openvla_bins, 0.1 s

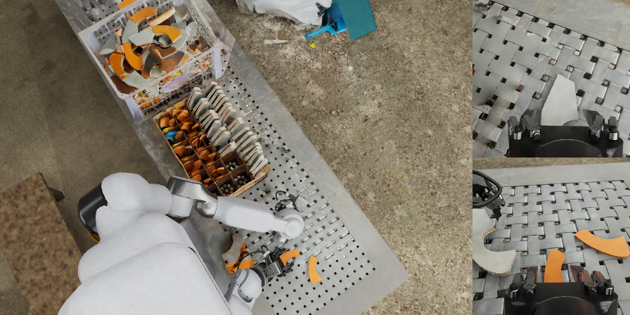R 207 378 1416, 59 -10 80, 47 85 -24, 49. L 215 214 1462, 17 1 99, 83 53 -15, 75. Camera 1482, 0 -27 -96

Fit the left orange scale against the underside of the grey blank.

127 128 129 129 128 129 143 128 130 129 127 128 127 216
